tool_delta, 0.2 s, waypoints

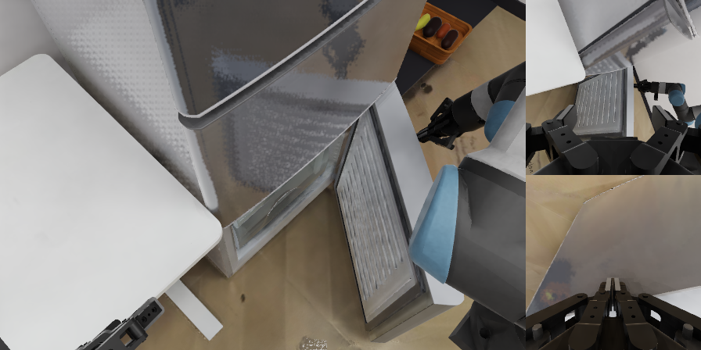R 366 864 549, -45 89 11, -23 1 -97, 2. L -147 539 92, 46 51 72, 63 -76 13, 85. Camera 757, 0 89 46, 100 0 0

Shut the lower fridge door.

R472521517507495515499 L500500499500501501501
